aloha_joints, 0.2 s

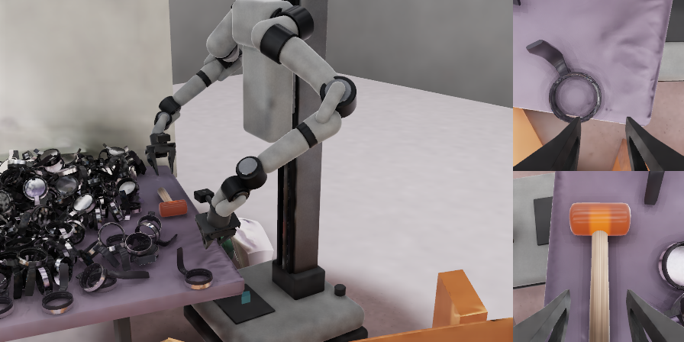R joints 51 68 25 -113 3 -16 -59, 260 -296 116, 9 60 -79, 99 -17 -1, 47. L joints 14 66 -13 -107 -13 -2 -58, 356 270 114, -1 -42 -91, -100 1 1, 36. Torso joints 561. Base. Camera 968 1544 827, -47 -81 -34, -86 50 0
[0.240, 1.145, -0.225, -1.862, -0.227, -0.039, -1.011, 0.40, 0.898, 1.186, 0.434, -1.965, 0.058, -0.271, -1.037, 0.52, 0.561, 0.000, 0.000, 0.000]

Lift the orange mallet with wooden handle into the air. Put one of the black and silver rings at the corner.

[0.240, 1.138, -0.225, -1.853, -0.232, -0.045, -1.011, 0.40, 0.888, 1.177, 0.421, -1.954, 0.049, -0.273, -1.037, 0.54, 0.561, 0.000, 0.000, 0.000]
